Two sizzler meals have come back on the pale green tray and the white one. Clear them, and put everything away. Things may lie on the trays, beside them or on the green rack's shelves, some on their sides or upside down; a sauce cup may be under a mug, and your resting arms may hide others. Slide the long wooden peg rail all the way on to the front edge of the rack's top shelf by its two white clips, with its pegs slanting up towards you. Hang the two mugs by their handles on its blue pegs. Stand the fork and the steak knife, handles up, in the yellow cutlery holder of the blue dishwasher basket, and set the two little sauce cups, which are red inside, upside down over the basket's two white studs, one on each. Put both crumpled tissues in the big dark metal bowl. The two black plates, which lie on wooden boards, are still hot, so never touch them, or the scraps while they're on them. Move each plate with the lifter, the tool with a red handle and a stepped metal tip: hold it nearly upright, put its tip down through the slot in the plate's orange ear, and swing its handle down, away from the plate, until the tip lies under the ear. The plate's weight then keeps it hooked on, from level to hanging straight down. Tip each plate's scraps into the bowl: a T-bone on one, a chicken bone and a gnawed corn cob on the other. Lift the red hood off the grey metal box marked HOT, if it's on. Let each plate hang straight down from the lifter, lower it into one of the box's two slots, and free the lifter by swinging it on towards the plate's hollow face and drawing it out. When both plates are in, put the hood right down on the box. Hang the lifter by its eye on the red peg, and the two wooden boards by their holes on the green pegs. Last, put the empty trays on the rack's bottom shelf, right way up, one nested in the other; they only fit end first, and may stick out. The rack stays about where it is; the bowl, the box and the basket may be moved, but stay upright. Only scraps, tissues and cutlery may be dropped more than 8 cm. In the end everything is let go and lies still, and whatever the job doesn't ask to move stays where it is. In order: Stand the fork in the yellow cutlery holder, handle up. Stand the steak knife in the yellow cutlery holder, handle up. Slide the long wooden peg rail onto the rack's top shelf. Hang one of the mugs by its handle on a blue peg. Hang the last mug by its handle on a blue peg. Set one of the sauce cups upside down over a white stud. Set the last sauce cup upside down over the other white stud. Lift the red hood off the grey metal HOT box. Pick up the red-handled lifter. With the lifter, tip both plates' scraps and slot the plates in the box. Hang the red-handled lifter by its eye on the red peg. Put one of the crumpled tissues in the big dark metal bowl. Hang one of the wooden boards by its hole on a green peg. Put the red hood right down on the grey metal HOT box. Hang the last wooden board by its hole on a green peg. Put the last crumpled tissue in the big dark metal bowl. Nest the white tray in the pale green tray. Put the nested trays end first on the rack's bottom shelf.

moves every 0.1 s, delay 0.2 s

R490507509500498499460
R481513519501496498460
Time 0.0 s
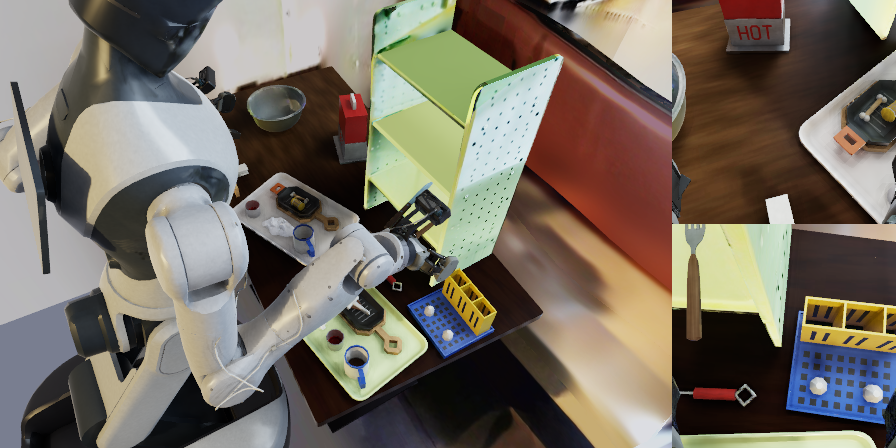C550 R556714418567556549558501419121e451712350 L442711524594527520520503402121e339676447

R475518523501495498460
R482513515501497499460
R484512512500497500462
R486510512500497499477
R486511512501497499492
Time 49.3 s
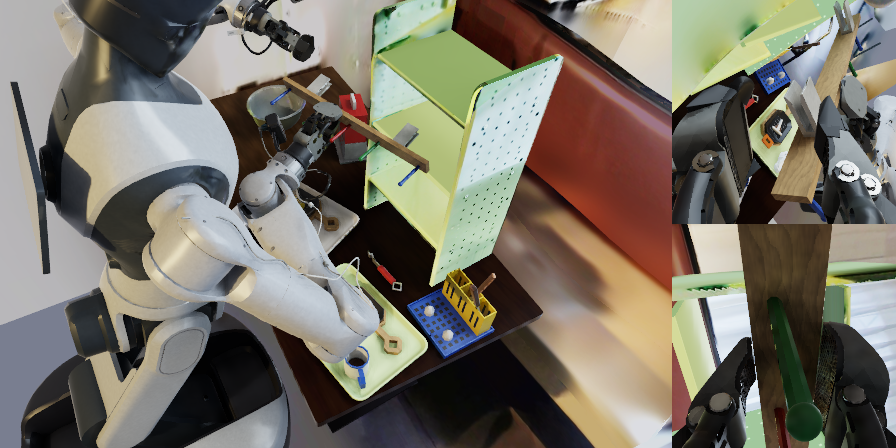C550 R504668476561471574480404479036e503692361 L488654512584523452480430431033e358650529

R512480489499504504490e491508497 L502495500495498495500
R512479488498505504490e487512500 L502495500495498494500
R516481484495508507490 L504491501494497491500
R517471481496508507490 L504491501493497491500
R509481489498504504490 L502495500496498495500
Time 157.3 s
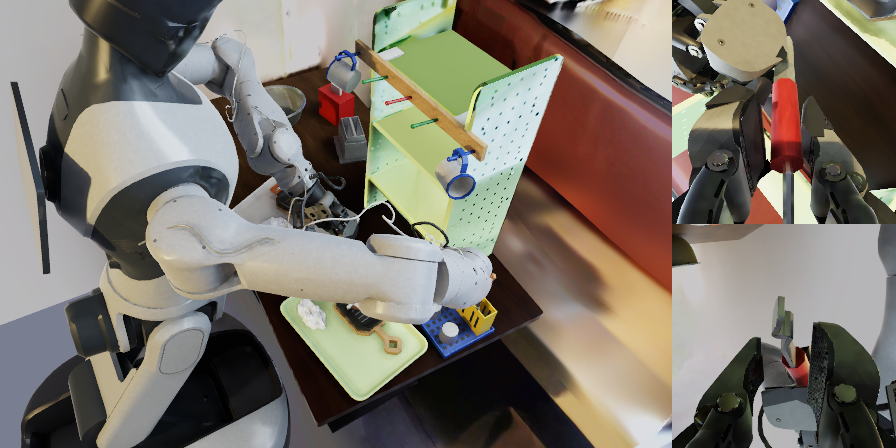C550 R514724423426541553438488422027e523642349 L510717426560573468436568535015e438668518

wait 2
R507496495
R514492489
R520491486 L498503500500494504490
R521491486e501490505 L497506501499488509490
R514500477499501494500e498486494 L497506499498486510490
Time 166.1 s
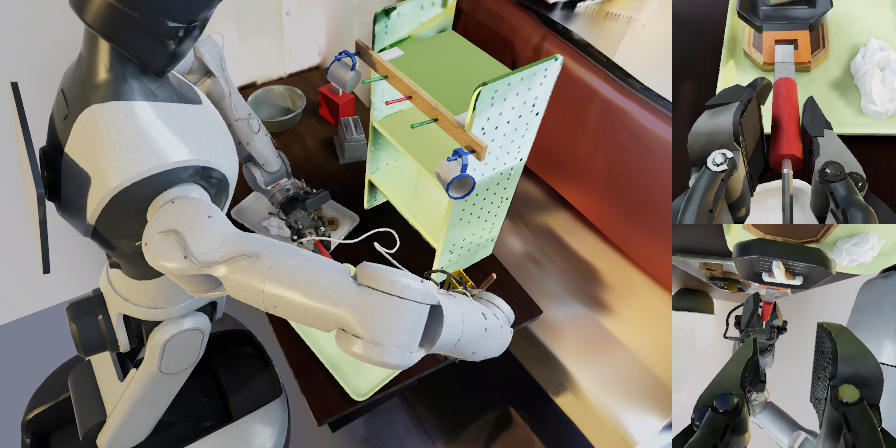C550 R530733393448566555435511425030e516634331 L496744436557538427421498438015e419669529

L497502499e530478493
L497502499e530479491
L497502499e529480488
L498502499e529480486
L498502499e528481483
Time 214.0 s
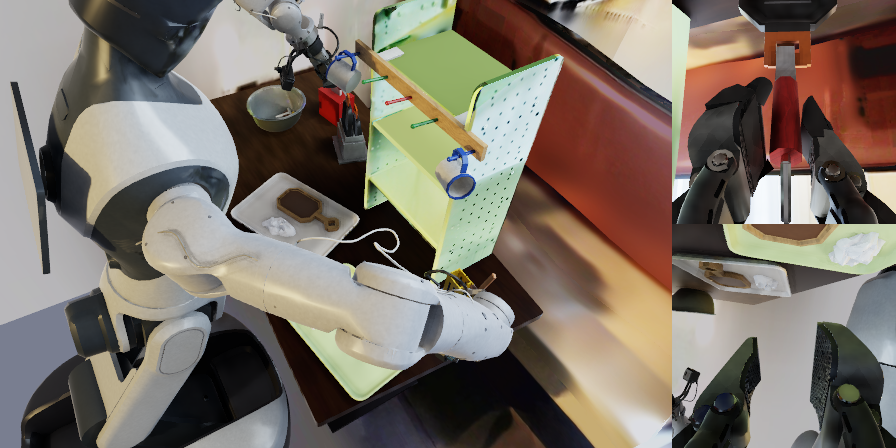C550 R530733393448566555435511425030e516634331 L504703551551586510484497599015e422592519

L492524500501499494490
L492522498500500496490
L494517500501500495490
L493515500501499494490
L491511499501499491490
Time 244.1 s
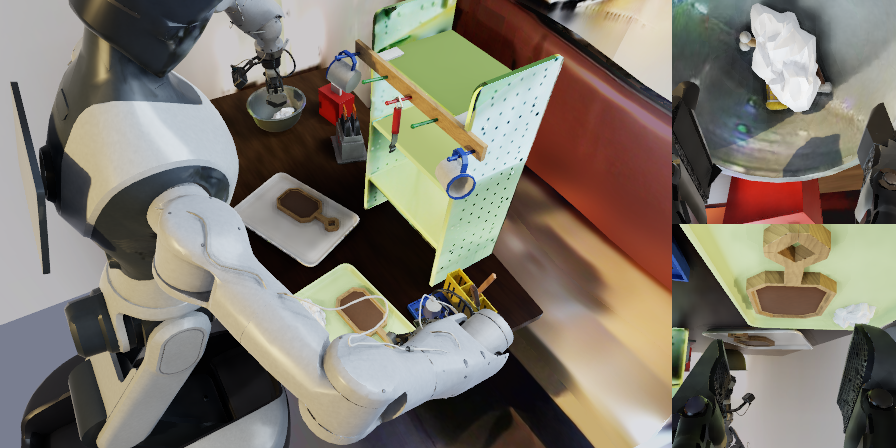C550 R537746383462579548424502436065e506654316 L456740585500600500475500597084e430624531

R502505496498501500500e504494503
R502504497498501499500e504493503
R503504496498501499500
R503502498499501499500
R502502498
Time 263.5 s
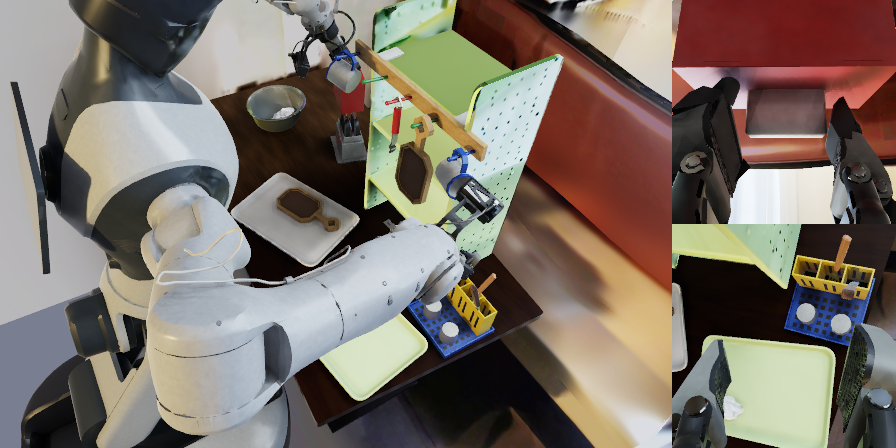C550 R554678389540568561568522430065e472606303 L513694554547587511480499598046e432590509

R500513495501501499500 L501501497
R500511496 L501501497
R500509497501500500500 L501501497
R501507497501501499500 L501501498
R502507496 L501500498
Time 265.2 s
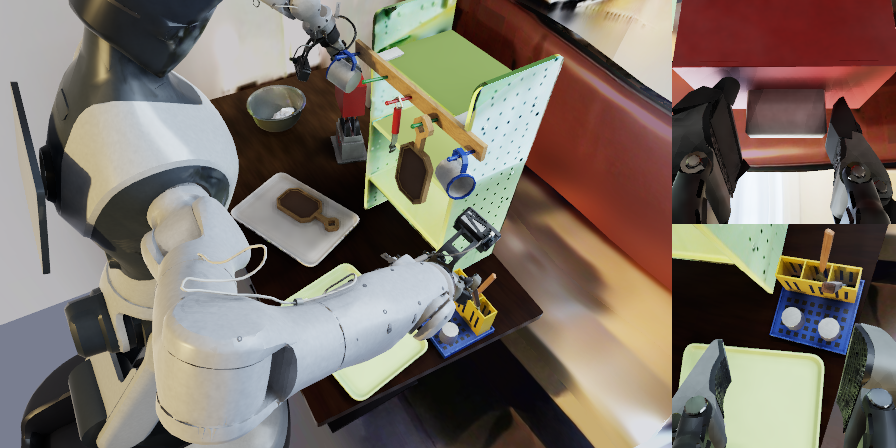C550 R556687385544564563567522429065e474608302 L514697553548587511480499598046e434592510

L500516501
L500512501
L501512501
L499514500
L500511501
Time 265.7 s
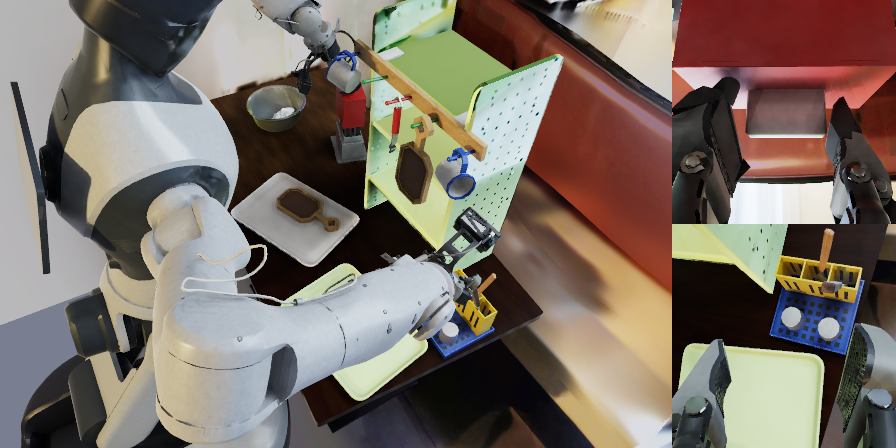C550 R556687385544564563567522429065e474608302 L514707553547587510480499598046e437597512

L500509501
L500507501
L500507501
L500507501
L500507501
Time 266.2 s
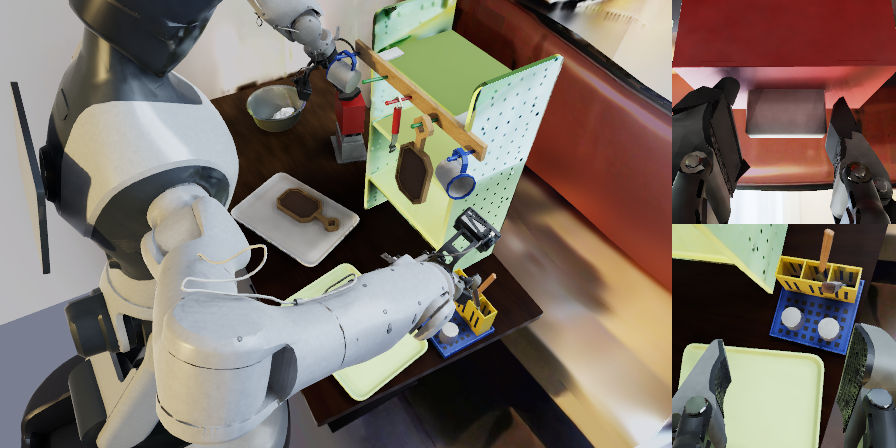C550 R556687385545564563567522429065e474608302 L514712553547588510480499598046e439600513

L500505501
L501502501
hold
hold
hold
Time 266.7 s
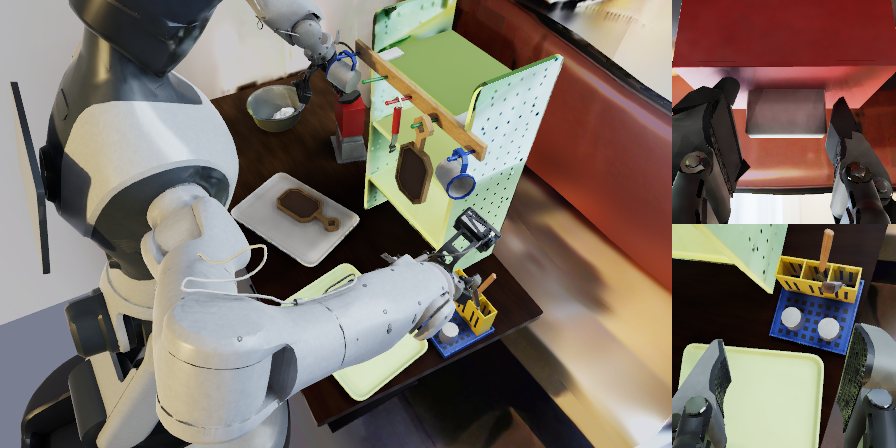C550 R556687385545564563567522429065e474608302 L514714554547588511480499598046e440602513

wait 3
L500502500
L500504500
L500506500
L500506500
L500505500
L499506500
L499507500
L498507500
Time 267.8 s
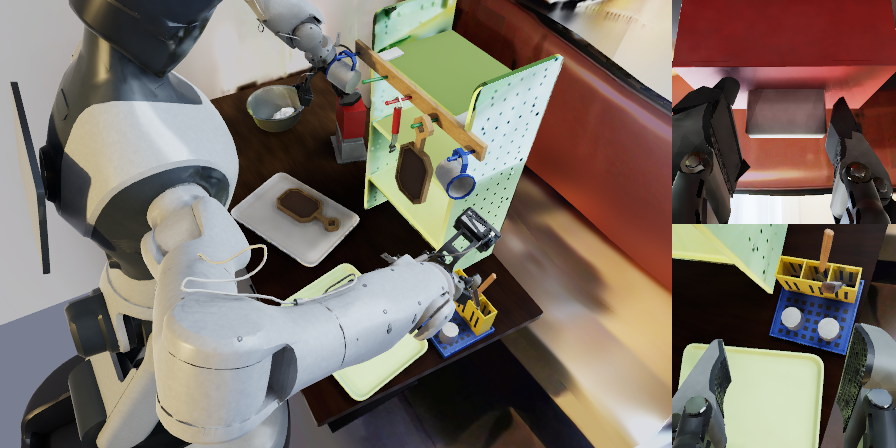C550 R556687385545564563567522429065e474608302 L515716554548587511480499598046e441603513

L498507500
L498507500
L498506500
L498506500
L499507500
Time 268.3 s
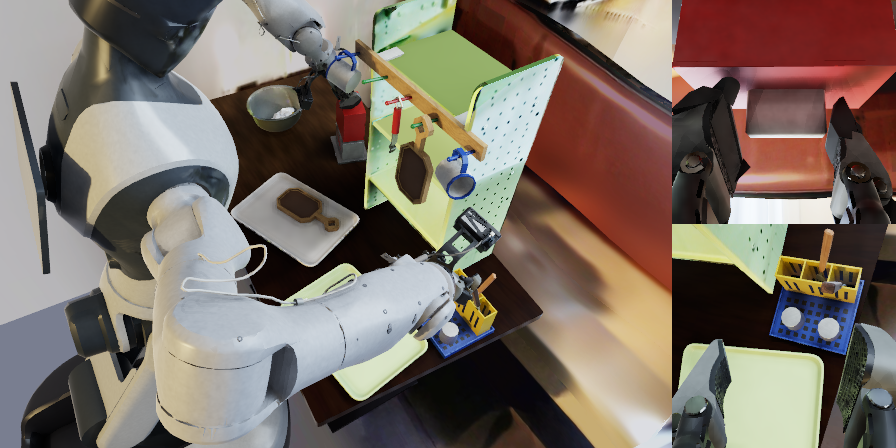C550 R556687385545564563567522429065e474608302 L515719554548587511480499598046e442605514

L499507500
L499504500
L500500500
hold
hold
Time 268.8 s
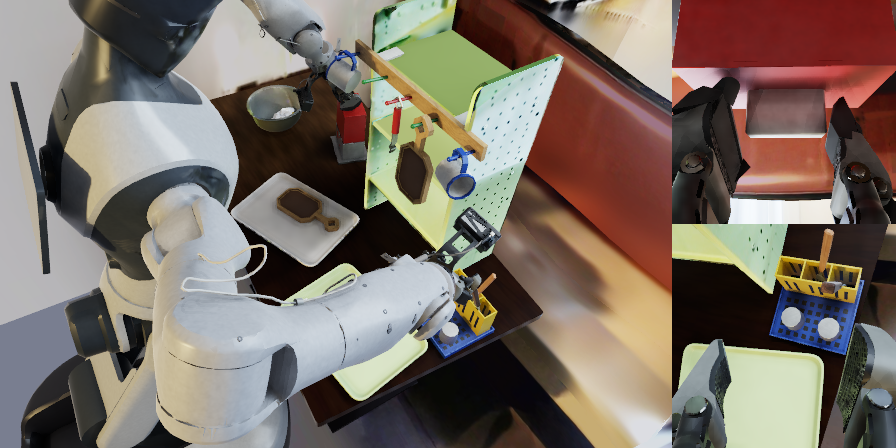C550 R556687385545564563567522429065e474608302 L515720554548587511480499598046e442606514

hold
hold
L500501500500500499520
L500501500500500499520
L499501500500500500517
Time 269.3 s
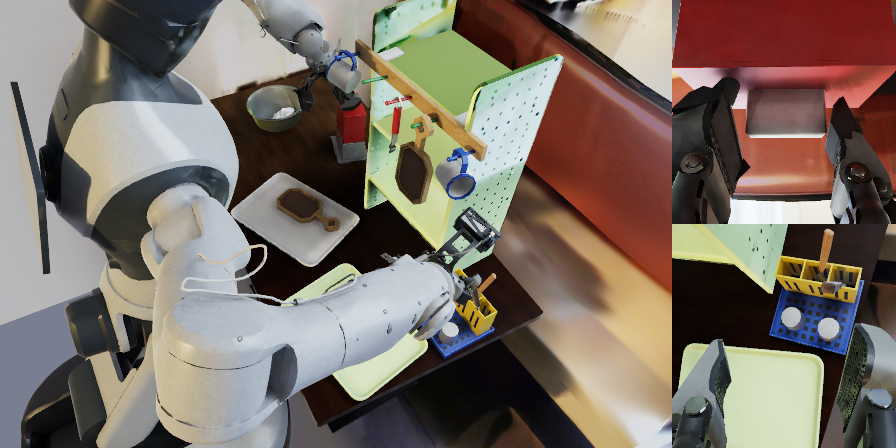C550 R556687385545564563567522429065e474608302 L515720554548587511480499598047e442606514

hold
hold
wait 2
L493490499
L487478498
L486471499
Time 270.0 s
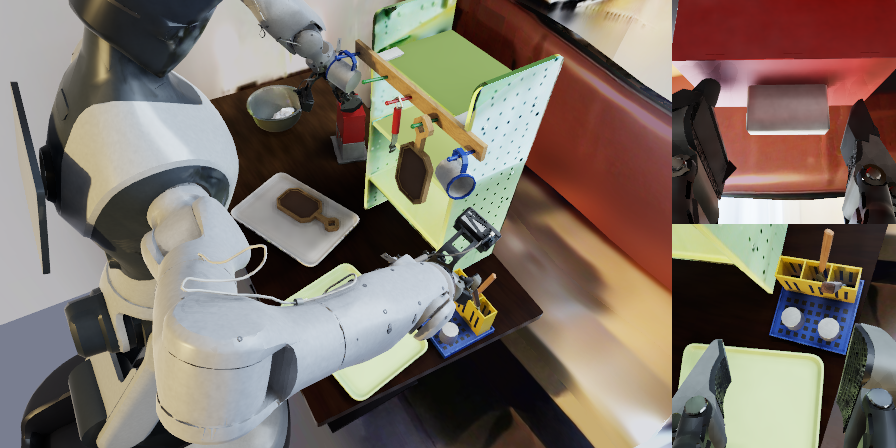C550 R556687385545564563567522429065e474608302 L515720554548587511480499598065e441605514

L486471498
L485479490495494501500
L485487483491488502500
L489497480489485502500
L494504479488485502500
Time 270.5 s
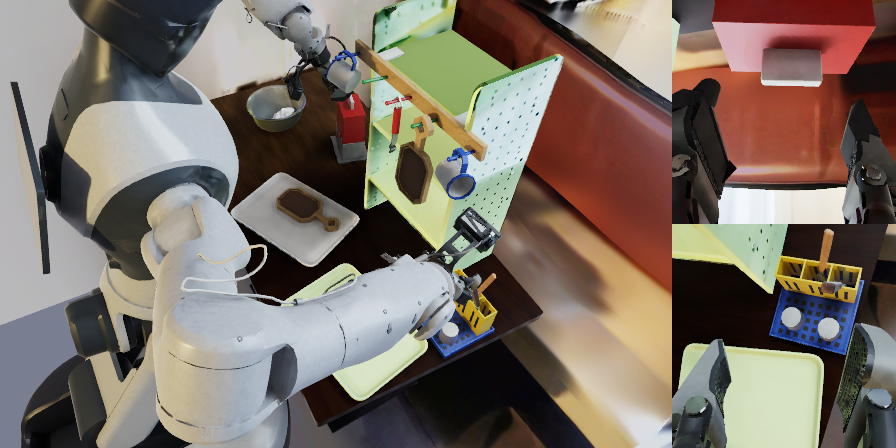C550 R556687385545564563567522429065e474608302 L507709551546588510474503597065e435595512

L495509478488485502500
L496510479488485502500
L495512478488485502500
L496512479488485502500
L495512478487485503500
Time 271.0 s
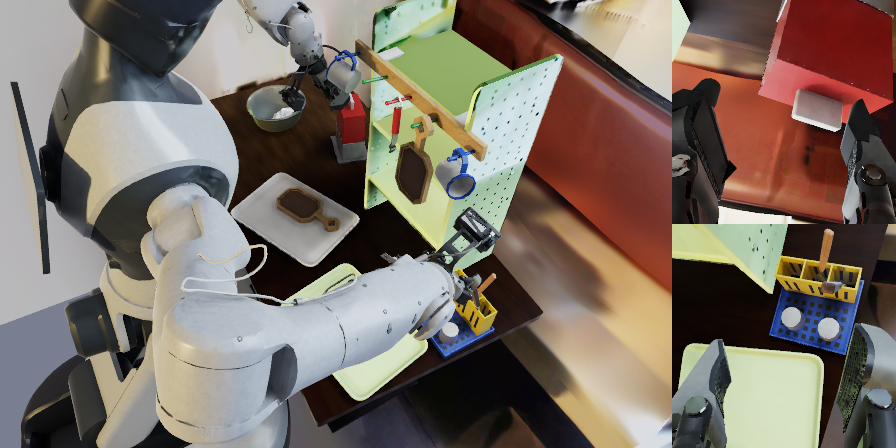C550 R556687385545564563567522429065e474608302 L503712541540592503448520583065e432594513

L496511479487485503500
L496511479488485502500
L495512479488485502500
L495512479488485503500
L495511479488485503500
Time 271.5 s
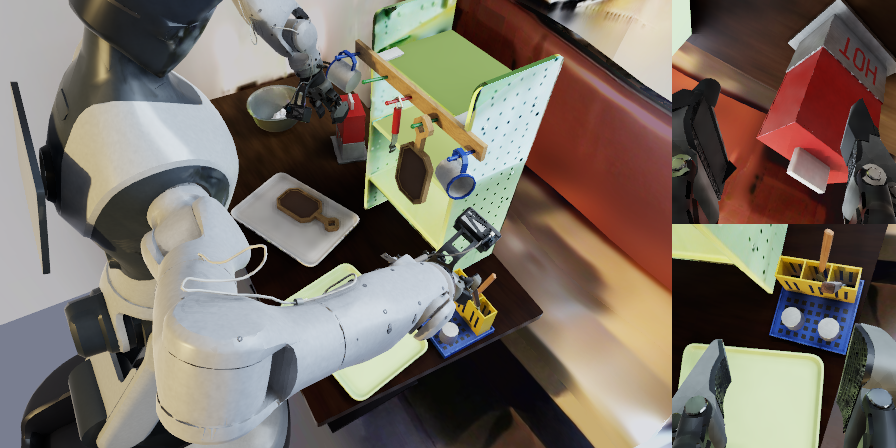C550 R556687385545564563567522429065e474608302 L501718530536593493426533559065e431597517

L496511479488485502500
L495512480488484502500
L495512479488484503500
L495512479488485503500
L495511479488485502500
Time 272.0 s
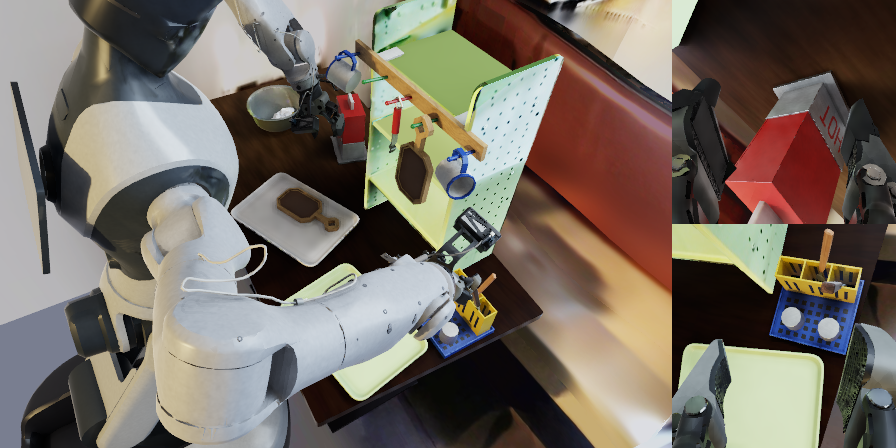C550 R556687385545564563567522429065e474608302 L498724520535592483412538527065e430601521

L494512480488485503500
L494512479488485503500e500510506
L495512479488484503500
L495511480488484503500
L495511480488485502500
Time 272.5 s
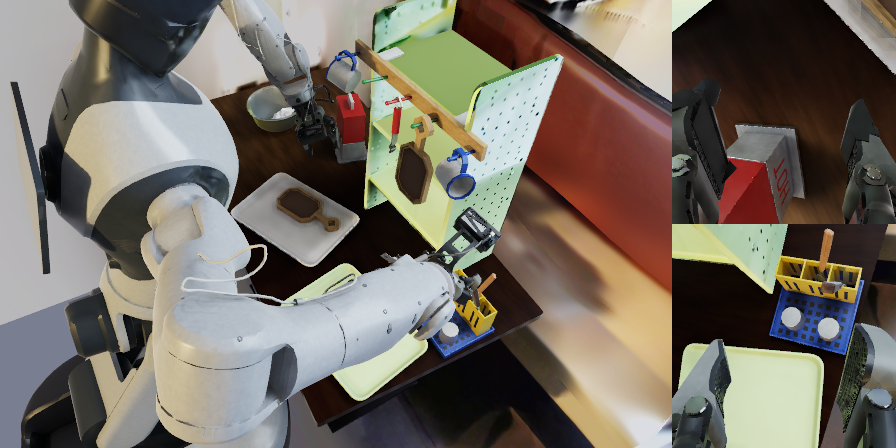C550 R556687385545564563567522429065e474608302 L495730510536589474407536493065e429606525

L495512480488485502500
L494512479488485503500
L495511479488484503500
L495511479488484503500
L494512480488485503500
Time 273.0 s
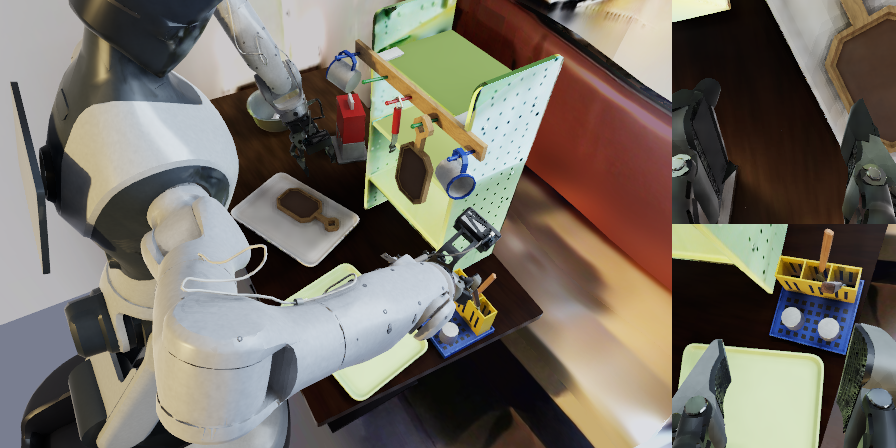C550 R556687385545564563567522429065e474608302 L493736500541585466412526460065e427613529

L494512480488485502500
L496513479488484502500
L496514478488485503500
L497509486492491502500
L501509490495495501500
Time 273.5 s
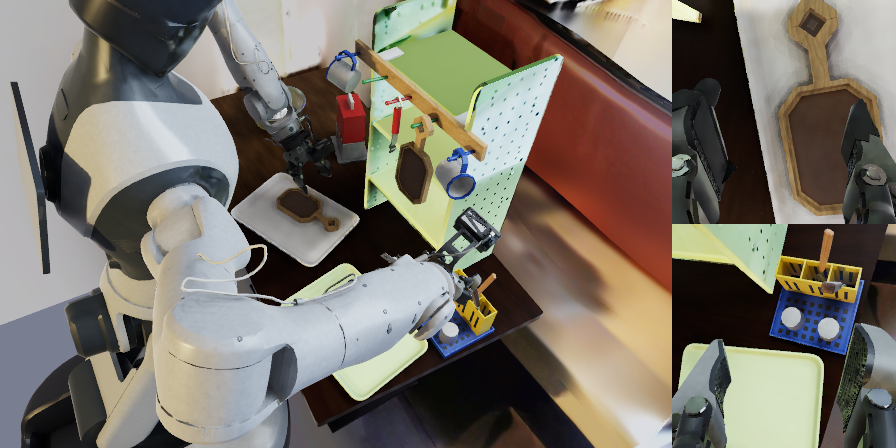C550 R556687385545564563567522429065e474608302 L491742490548579461427511432065e426622533

L505510491497496501500
L504511491497496501500
L504508493498497500500
L503507495498498500500
L503505495498498500500
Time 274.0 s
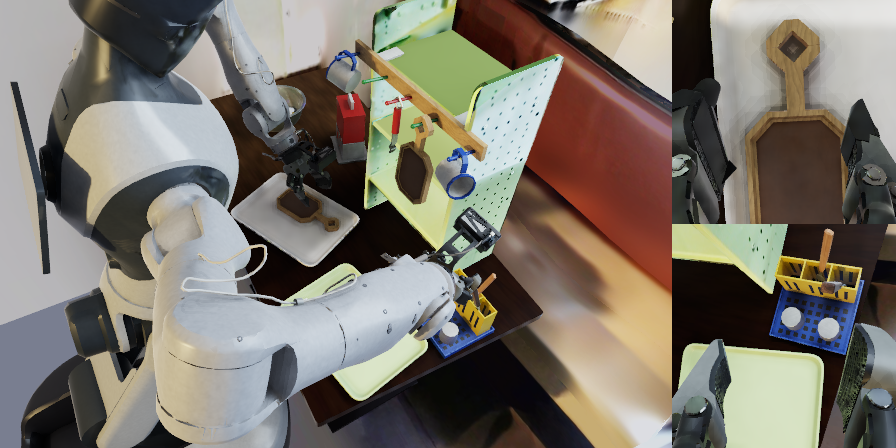C550 R556687385545564563567522429065e474608302 L491747484550576459434503425065e427629533

L502505496
L503505496499498500500
L503505496499497501500
L502504496
L502502498
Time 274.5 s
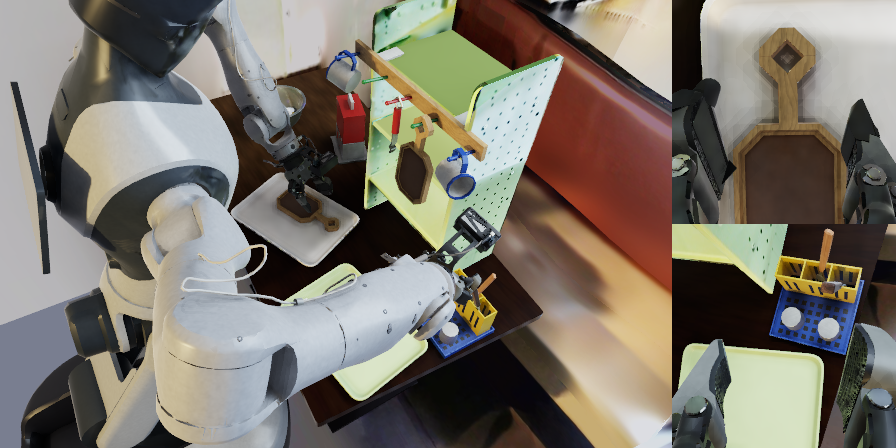C550 R556687385545564563567522429065e474608302 L492750482551575459437501423065e429632533

hold
hold
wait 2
L509511494
L517521488
L518523484
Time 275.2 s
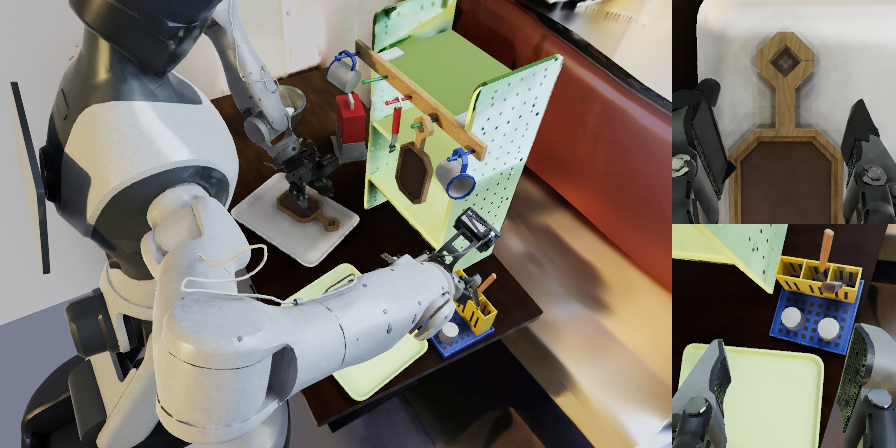C550 R556687385545564563567522429065e474608302 L493751481551576459437501422065e430634532

L514519488
L510515491
L506510494
L504506496
L503503499499500499460
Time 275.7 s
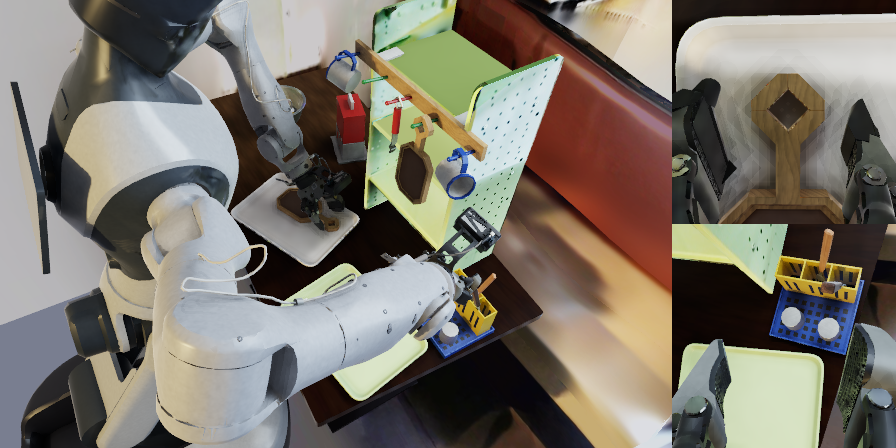C550 R556687385545564563567522429065e474608302 L500760475551576459437501422065e438643527

L501501500499500499460
L500500500500500500460
L500500500500500500460
L500500500500500500460
L500500500500500500460
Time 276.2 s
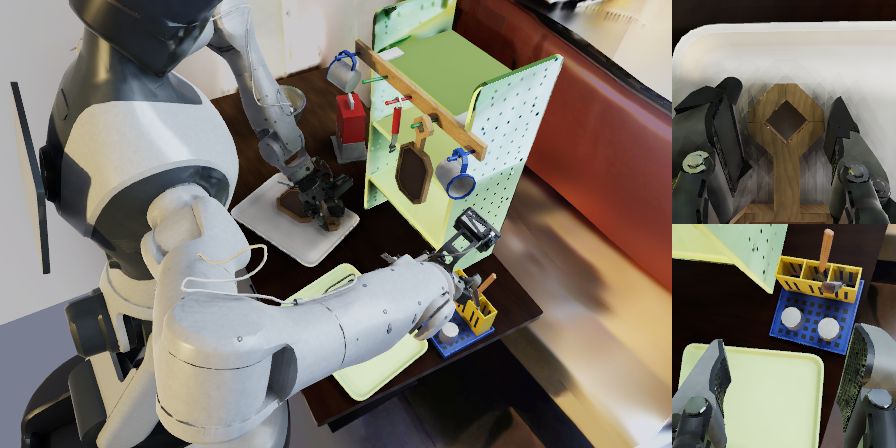C550 R556687385545564563567522429065e474608302 L501761475552575459437500422044e438644526

L500495500
L500491500
L500482501
L500476501
L501483501
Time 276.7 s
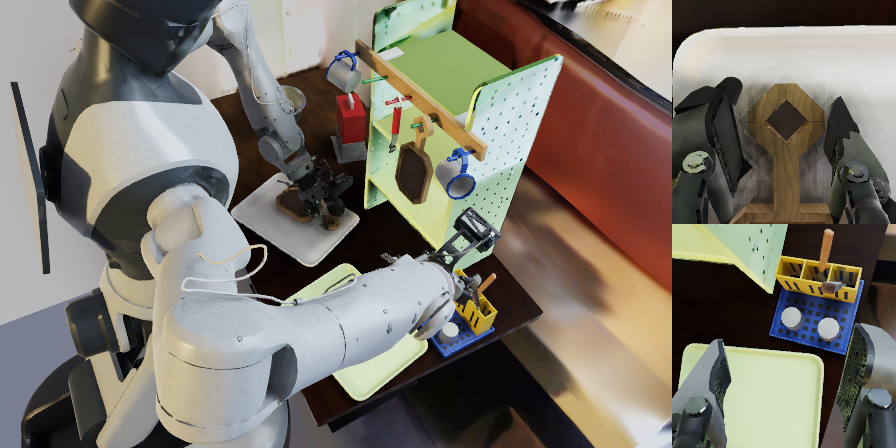C550 R556687385545564563567522429065e474608302 L501759474551575459437500422044e438643527

L501494502
hold
hold
hold
hold
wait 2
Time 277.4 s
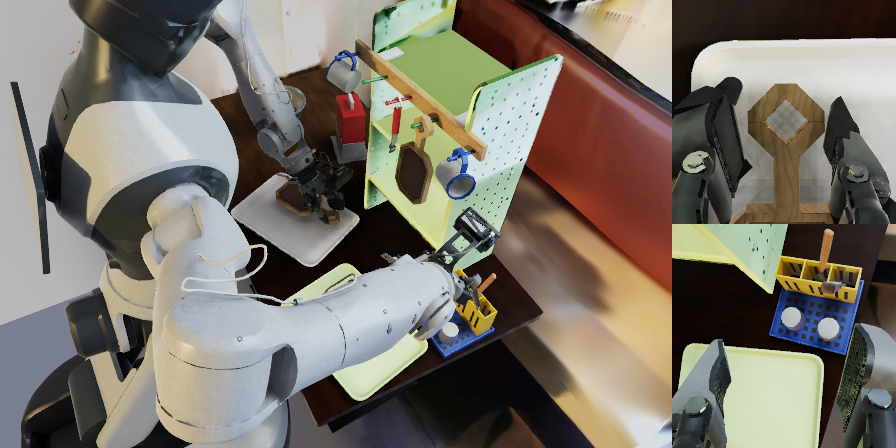C550 R556687385545564563567522429065e474608302 L501754475552575459437500422044e436638529

hold
L494482511499499497490
L489463523498498494490
L486460536497496491490
L484464540496495489490
L482475538497495491490
L485481532497495492490
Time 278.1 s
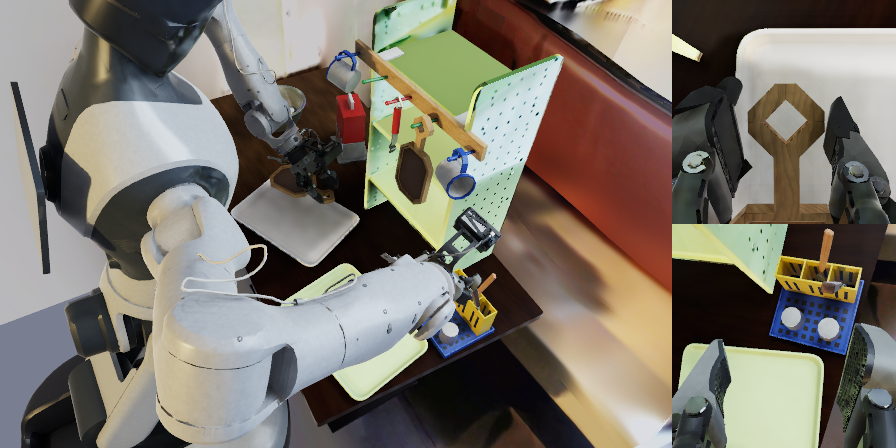C550 R556687385545564563567522429065e474608302 L497741485561568458440504420044e424631535

L487482529497496492490
L491489519499497495490
L491489519499497495490
L489485523498497493490
L486484531499495493490
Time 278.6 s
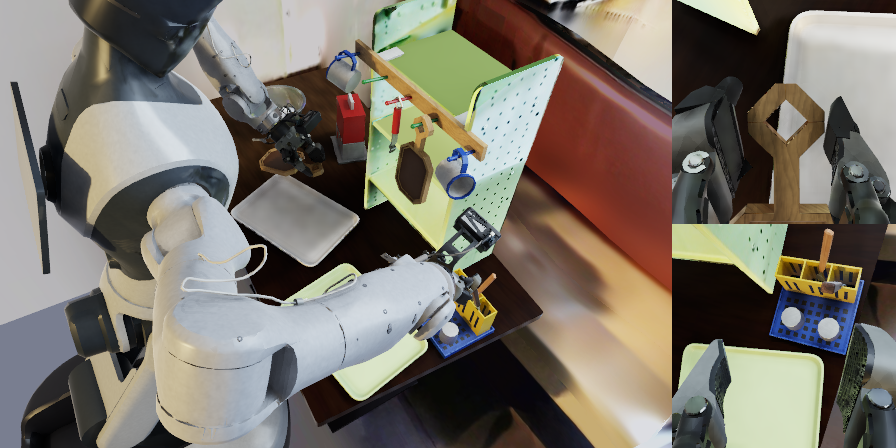C550 R556687385545564563567522429065e474608302 L490732499572557460447508416044e406627540

L492489520500496495490
L492488518500495494490
L488483522500494492490
L484482529500492491490
L492488517500495494490
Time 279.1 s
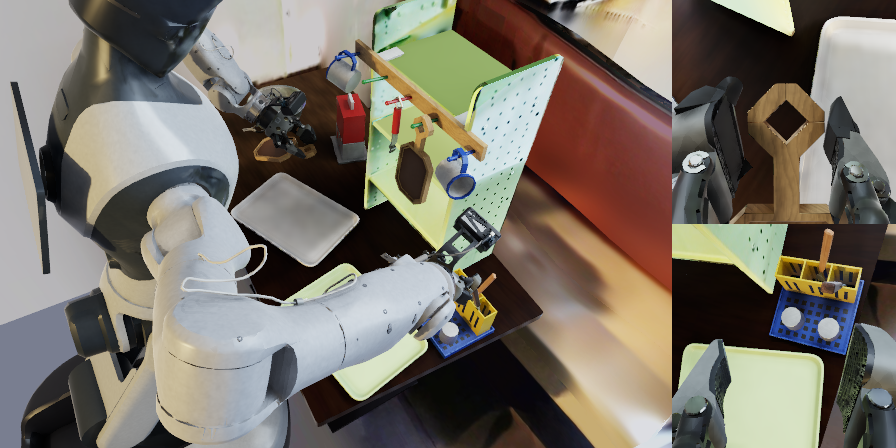C550 R556687385545564563567522429065e474608302 L485725511581548465455512412044e391627540

L491488513504493494490
L488483516508490491490
L489487506510489491490e469507492
L496490494513490491490e490504497
L500487478513493491490
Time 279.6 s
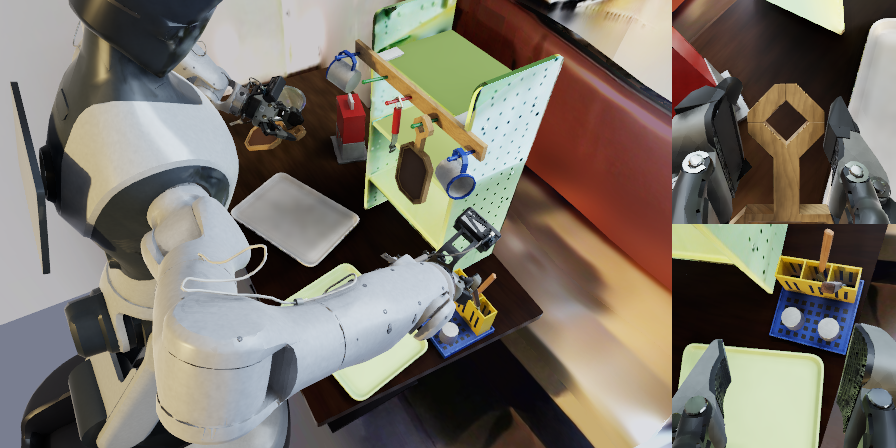C550 R556687385545564563567522429065e474608302 L478718521591538482471526408044e373630537

L503483471512493490490
L509471465508494486490
L512467459505497485490
L514465457503498485490
L515462458501498485490
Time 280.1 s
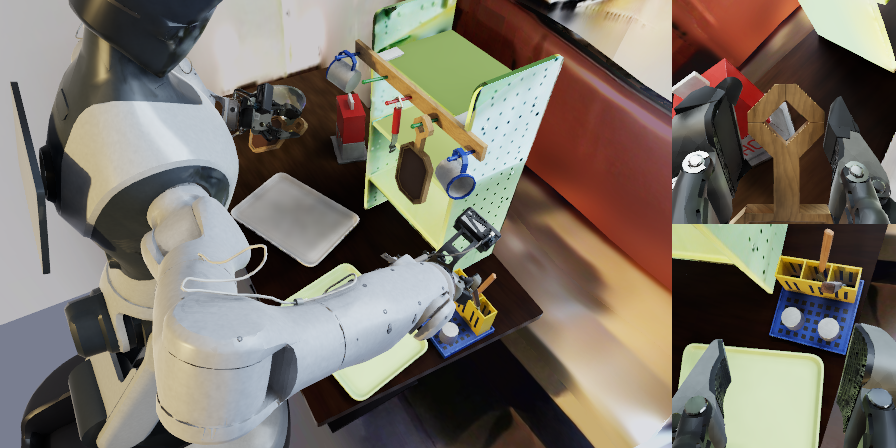C550 R556687385545564563567522429065e474608302 L481706512598518505495550414044e374635538

L515459462499498484490
L516452466500495481490e471570480
L519442464500493478490e474583471
L521434463499491475490e485590466
L521427467497488473490e495594459
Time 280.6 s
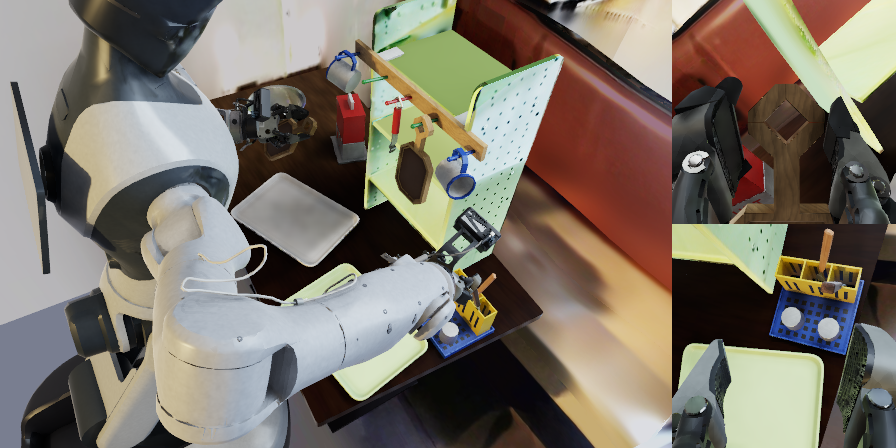C550 R556687385545564563567522429065e474608302 L488691493600498504505552415044e378651537

L521426473495486473490e506592453
L519435477494488476490e518580450
L518449475494493481490
L520456473496496483490
L522455472496496483490
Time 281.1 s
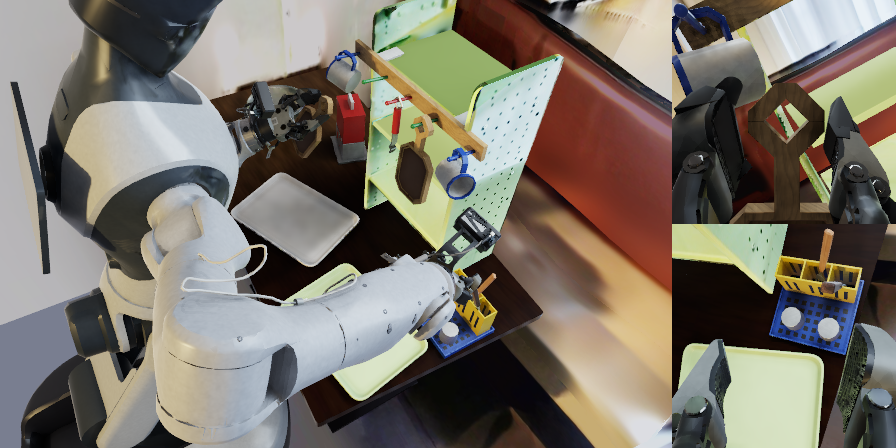C550 R556687385545564563567522429065e474608302 L498662476591461516533542416044e383685520

L528458478497496484490e539536445
L533461483497497485490e540527445
L520479496497497492490
L507493499
hold
